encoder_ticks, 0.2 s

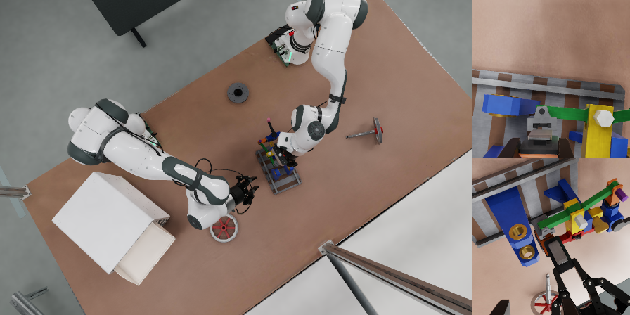R joints -5 6 30 -124 67 131 96, 500 -141 281, -1 79 -62, -87 29 39, 39. L joints -28 22 -18 -107 -6 138 56, 473 42 190, -2 -25 -97, -100 8 0, 30. Camera 547 -258 1466, -16 9 -98, 56 83 -1
1990,2120,2386,638,2813,3537,3136,39,1735,2302,1847,832,1977,3614,2687,30

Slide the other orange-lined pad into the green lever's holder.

1990,2120,2386,637,2813,3537,3136,39,1732,2318,1849,837,1980,3626,2686,0
